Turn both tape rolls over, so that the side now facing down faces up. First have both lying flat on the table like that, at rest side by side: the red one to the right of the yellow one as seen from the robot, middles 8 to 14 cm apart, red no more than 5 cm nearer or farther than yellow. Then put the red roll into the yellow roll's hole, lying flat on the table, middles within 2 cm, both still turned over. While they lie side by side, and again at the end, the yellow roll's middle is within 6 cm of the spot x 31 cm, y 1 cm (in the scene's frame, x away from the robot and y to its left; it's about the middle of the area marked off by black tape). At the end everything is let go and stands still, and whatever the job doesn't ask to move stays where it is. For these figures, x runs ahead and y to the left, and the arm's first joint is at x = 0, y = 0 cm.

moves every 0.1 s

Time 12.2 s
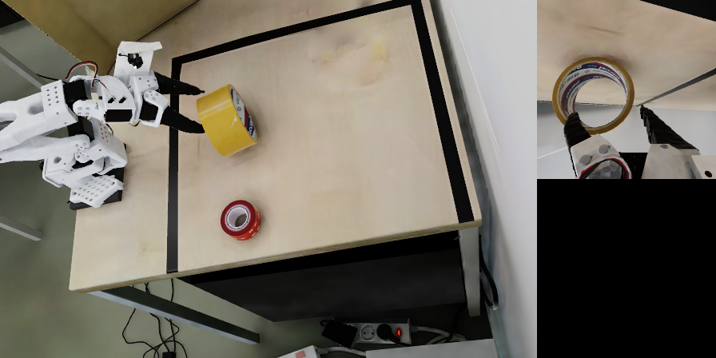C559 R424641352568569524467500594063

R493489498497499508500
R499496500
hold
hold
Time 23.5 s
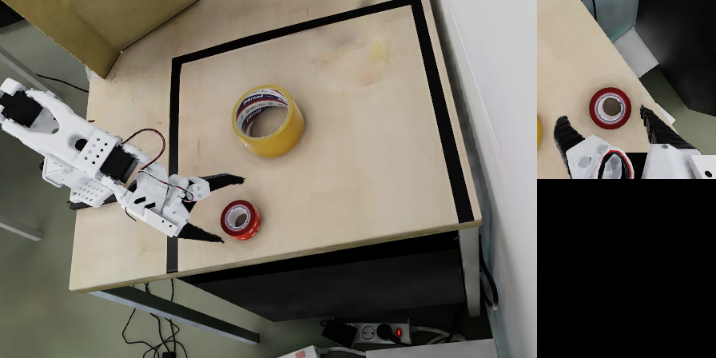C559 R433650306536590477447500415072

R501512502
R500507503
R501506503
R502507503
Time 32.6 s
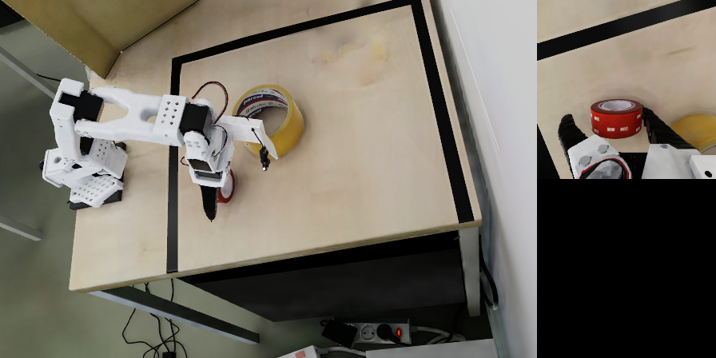C559 R428655325475597504520501598068

hold
hold
R501499499500500499463
R501499499500501499463
R501500499500501500474
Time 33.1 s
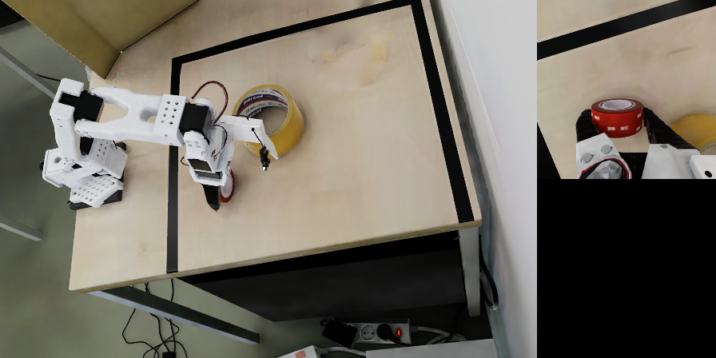C559 R428655325476597504520501598051

R501500498500501500480
R503495498498501492480
R504489498497501484480
R504491498496500481490
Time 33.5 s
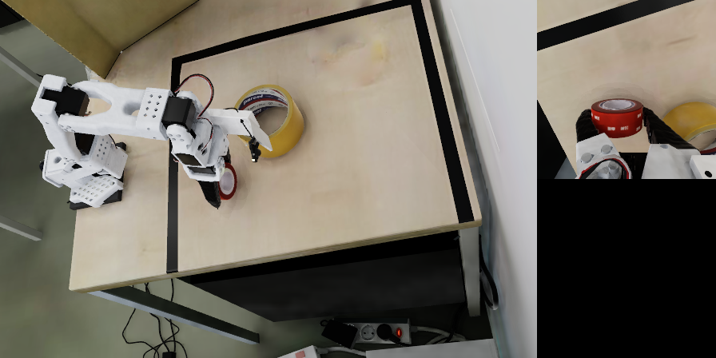C559 R430652325492600501520501598051

R504498498496501482490
R504501498496501483490
R505501497496501482490
R505502497496501482490
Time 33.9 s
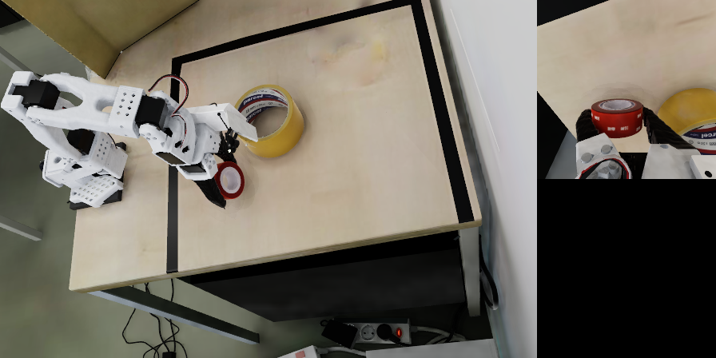C559 R433651324520598495520500598051

R505502497496501482490
R504502497496501482490
R504501497496501482490
R504501497496501482490
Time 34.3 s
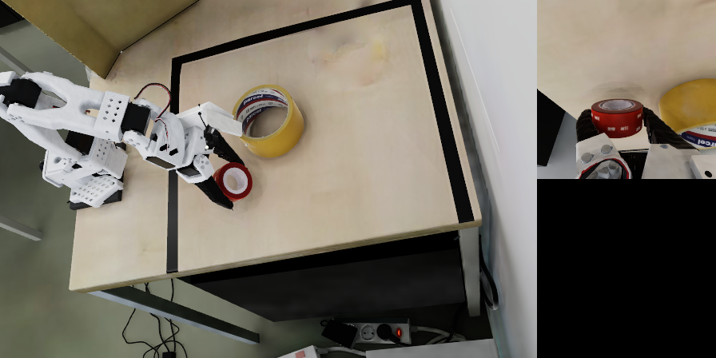C559 R437652324547588490520500598051

R505501497496501482490
R504503497496501483490
R503504497496501482490
R503502496496501482490
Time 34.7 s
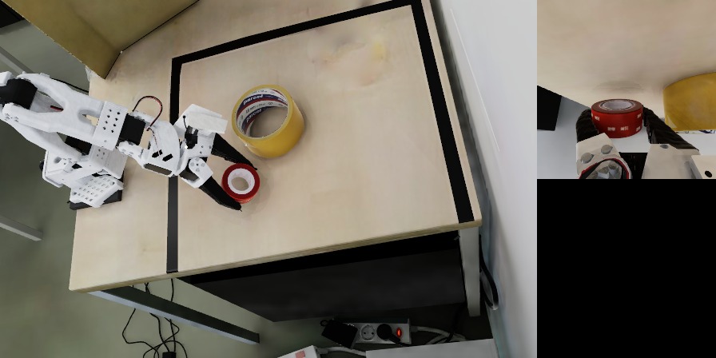C559 R440651323571569485521500598051

R503503497497501483490
R503504497497501483490
R502504497497501484490
R503503497497501484490
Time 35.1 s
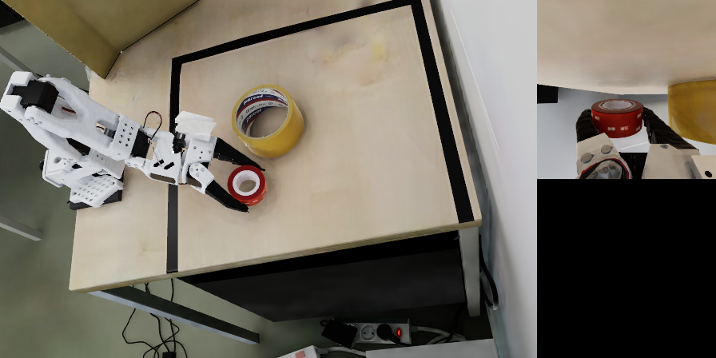C559 R442651322586548482521500598051

R505502496497501485490
R502502497498501492490
R501503498499501495490
R502504498499501494490
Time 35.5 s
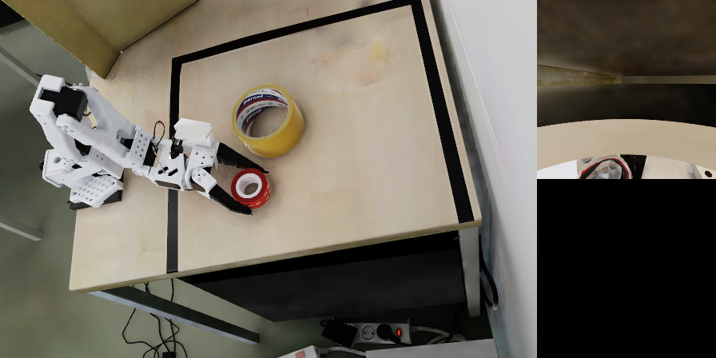C559 R443653321592535480521500598051

R502507498499501495490
R502506498499501495490
R501503498499501497490
R501500498
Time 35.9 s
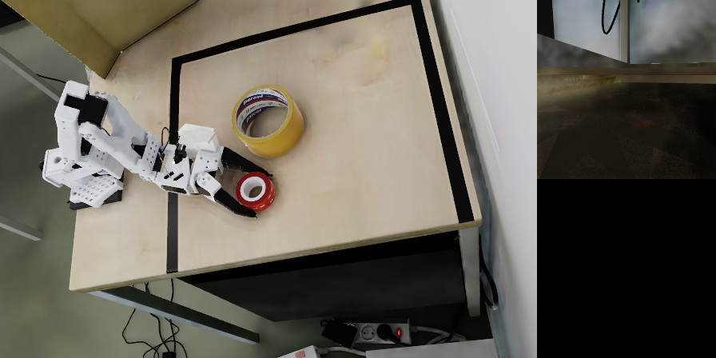C559 R444655321593530480521500598051

R501499498
hold
hold
hold
hold
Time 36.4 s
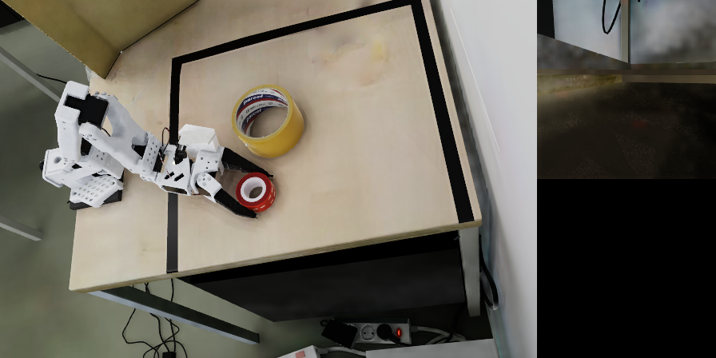C559 R444655321593530479522500598051

hold
hold
hold
R501500505500498500515
R501500509500496500515
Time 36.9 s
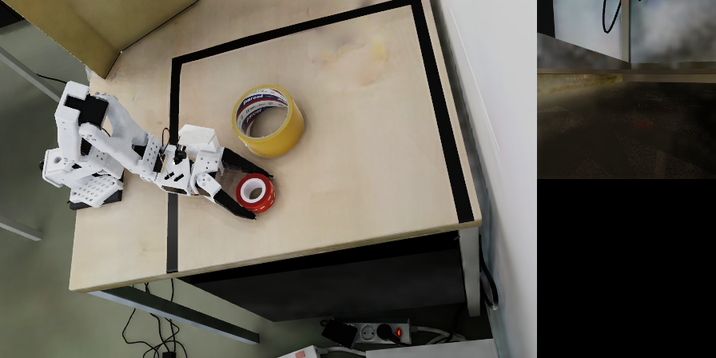C559 R444655321593529479522500598057

R498495508501497506513
R493491506503498514500
R493489505503499515500
R495489504503499513500
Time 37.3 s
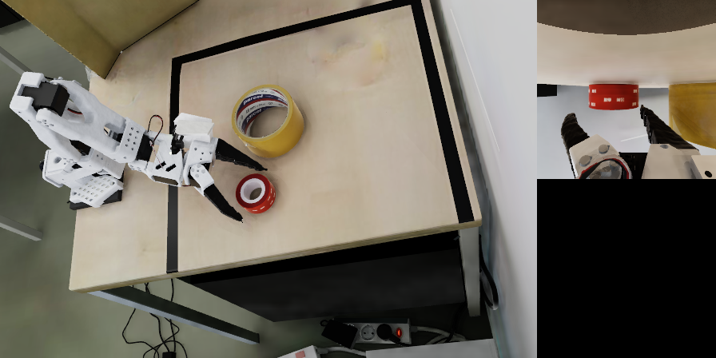C559 R443650322588544481521500598065

R496492503503499514500
R497494503503499515500
R499496503503499516500
R502495502503499516500
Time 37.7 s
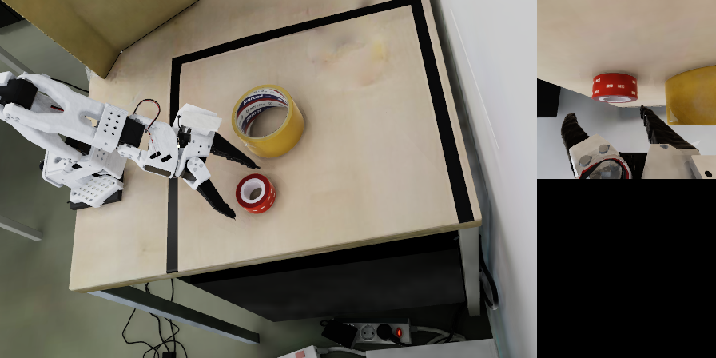C559 R441650322574566484521500598065

R501498503503499517500
R500498503503499517500
R500498502503499517500
R500499503504499518500
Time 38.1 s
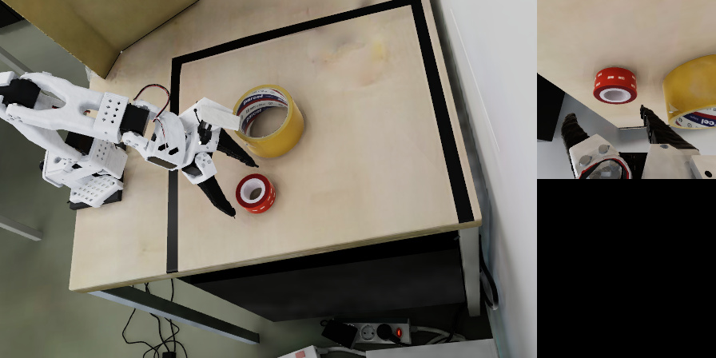C559 R441648322555583488521500598065

R500499502504499519500
R500499502504499518500
R500499502504499518500
R500499502504499518500
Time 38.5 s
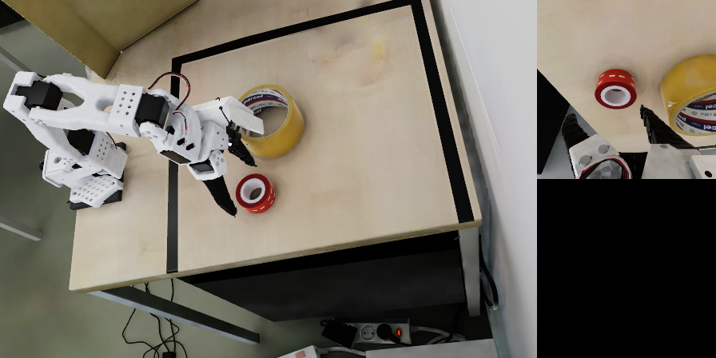C559 R441648322533594492521500598065

R500498502504500518500
R500498502504499518500
R500499502502499509500
R500500502
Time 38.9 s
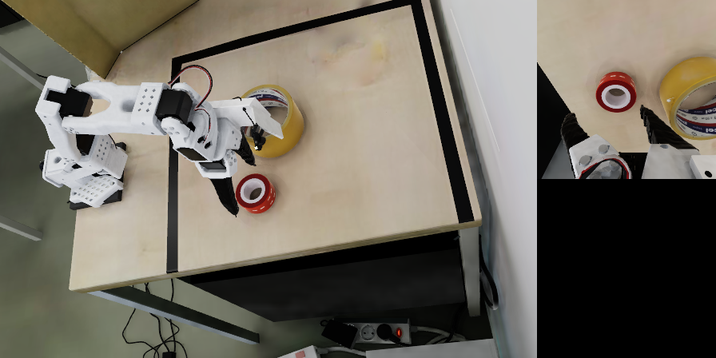C559 R441647322512599497521501598065

R499501502
R499501502
R499500502
R499500502
R499501502
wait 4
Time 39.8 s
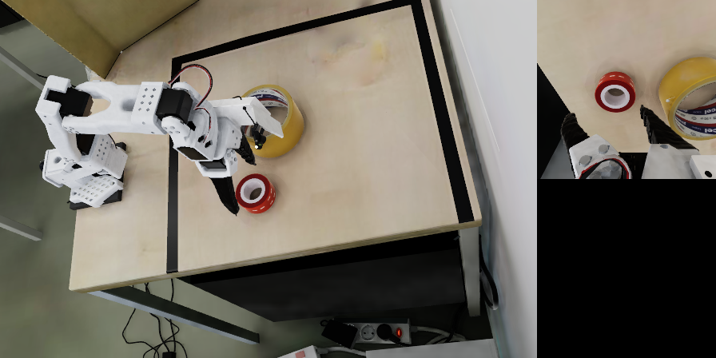C559 R441647322512599497520501598065

R500502499500500500460
R501503497500501500460
R500505497500502501471
R500506497500502501489
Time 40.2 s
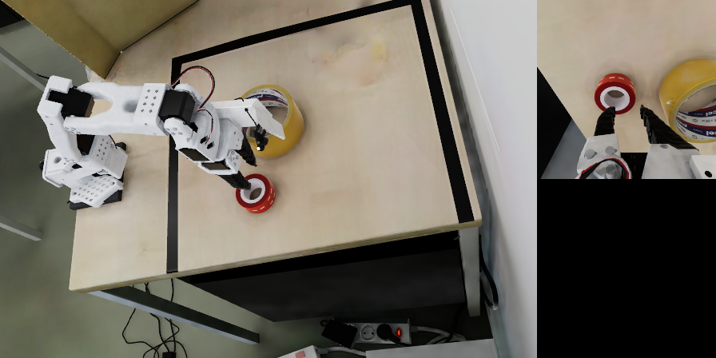C559 R441648322511599497520501598026

R500508498500501502500
R500510498501500503500
R500509498501500503500
R501504498
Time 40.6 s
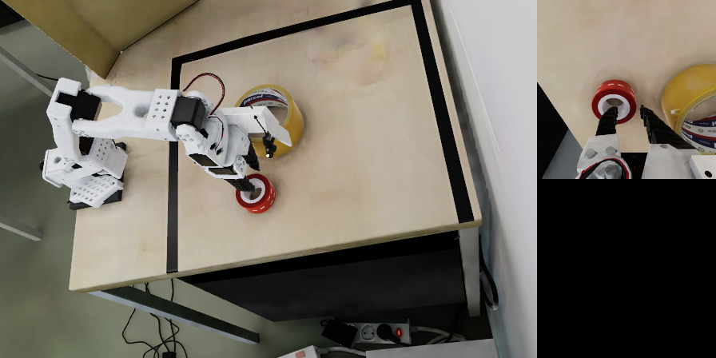C559 R441652323507600498520501598025

R501504499500501501500
R500506499
R500508498500501502500
R500507499501501503500
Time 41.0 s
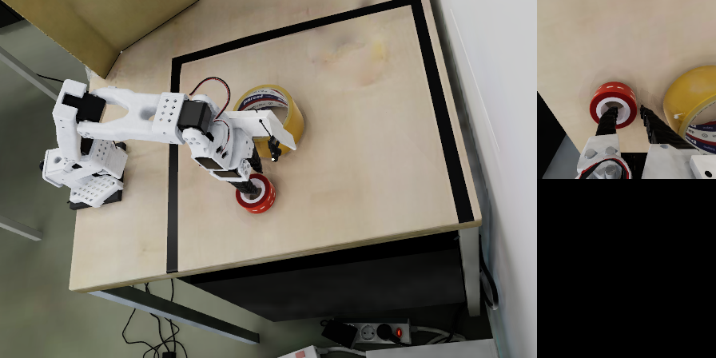C559 R441654322505600498520501598025

R500504499
hold
hold
hold
hold
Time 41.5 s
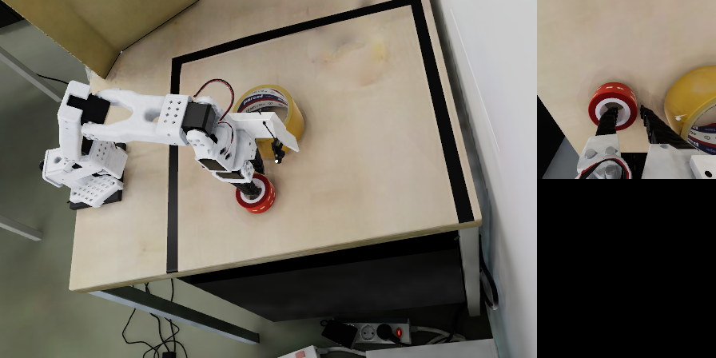C559 R442655322504600499520501598025

R499500498500500500475
R498501497500501501475
R498500497500502501486
R498500496500502501486
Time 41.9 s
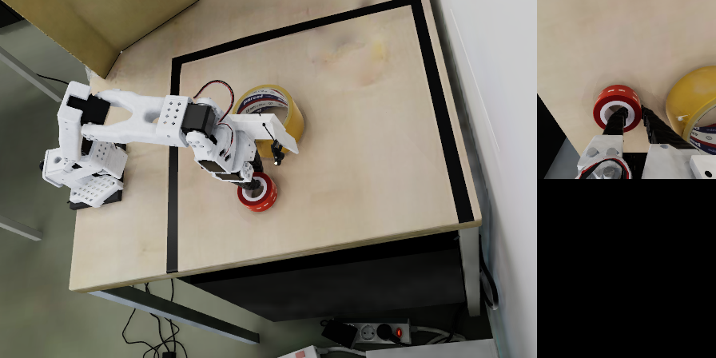C559 R441655322504600499521501598014

R501481501499499497486
R503461507498497493490
R509461519498491490490
R511474531499485493490
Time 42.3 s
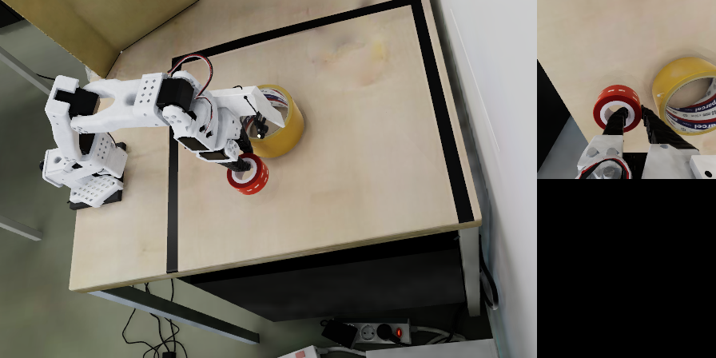C559 R442643326510599498515500599014

R510486535500484496490
R508493529500487496490
R504499524500489498490
R503498514500494498490
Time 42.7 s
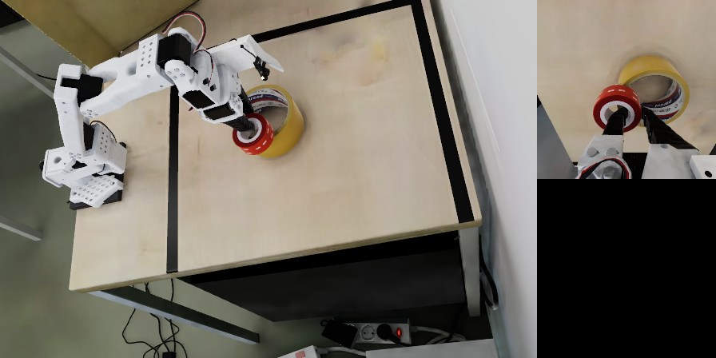C559 R445641337513599500499500600014

R502498512500495498490
R502499513500494498490
R502499515500494498490
R501499512500495499490
